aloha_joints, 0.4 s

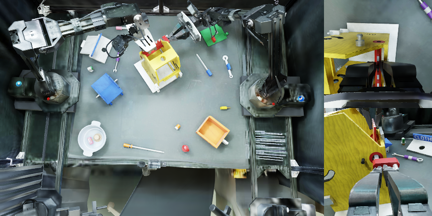R joints -55 35 15 -87 -89 47, 220 -44 136, -54 84 0, 83 53 -15, 0. L joints 24 14 -6 -8 79 168, 150 54 178, -12 -8 -99, 80 58 -14, 3. Camera -267 -11 1064, 19 0 -98, 2 -100 1
[0.424, 0.237, -0.096, -0.136, 1.379, 2.932, 0.05, -0.968, 0.617, 0.255, -1.518, -1.545, 0.825, 0.00]

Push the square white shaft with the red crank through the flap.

[0.426, 0.280, -0.170, -0.144, 1.453, 2.923, 0.00, -0.959, 0.613, 0.251, -1.520, -1.546, 0.821, 0.00]
